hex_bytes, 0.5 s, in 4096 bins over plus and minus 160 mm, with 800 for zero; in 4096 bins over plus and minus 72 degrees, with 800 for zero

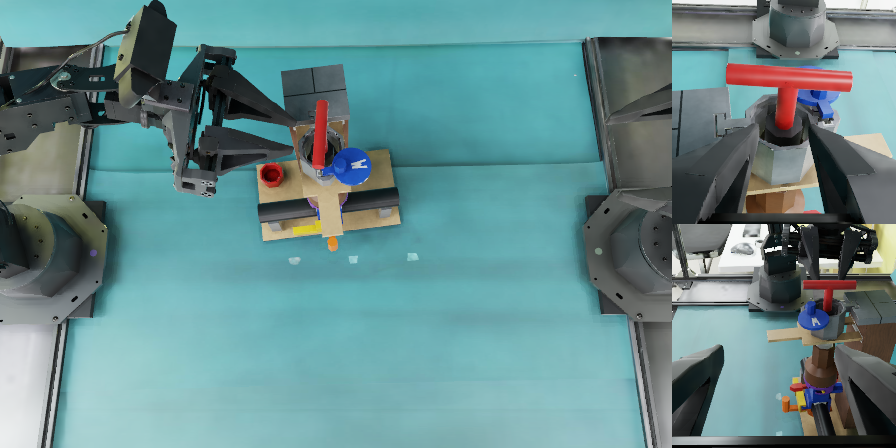R 226 381 160, -99 14 0, 0 1 100, 60. L -65 487 232, 96 26 -9, -7 -7 -99, 26. Camera 784, -2 96 26, 100 2 0

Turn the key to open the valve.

8008008008008008001D096880782270769756D971
